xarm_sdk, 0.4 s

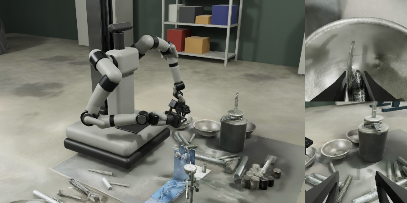R 396 72 274, 34 92 -19, 93 -35 -6, 49. L 199 485 78, 3 -1 -100, -64 -77 -1, 23. Base. Camera 1064 -1358 947, -48 81 -34, 86 52 0
right.set_servo_cartesian([396.3, 72.2, 273.9, -162.3, -78.4, 52.0])
right.set_gripper_position(467)
left.set_servo_cartesian([198.7, 485.2, 77.6, -179.2, -1.5, -39.6])
left.set_gripper_position(213)
base.move(0.0, 0.0, 0.0)

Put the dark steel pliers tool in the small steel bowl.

right.set_servo_cartesian([390.6, 71.3, 271.8, -159.2, -79.6, 49.4])
right.set_gripper_position(479)
left.set_servo_cartesian([198.9, 482.7, 59.7, -179.6, -1.6, -39.9])
left.set_gripper_position(0)
